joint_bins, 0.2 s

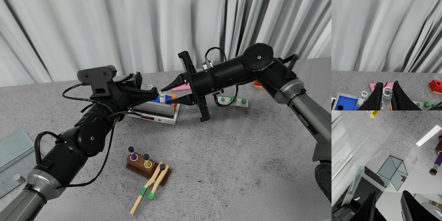R joints 12 106 -101 56 67 57, 395 -14 202, 18 81 -55, -78 -22 -59, 24. L joints -30 85 -68 -37 0 11, 427 67 243, 89 -43 -17, -35 -86 38, 9. Camera 8 50 657, 60 -8 -80, -14 -99 0

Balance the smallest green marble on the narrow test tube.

128 130 119 99 132 129 60 139 144 98 138 166 141 0
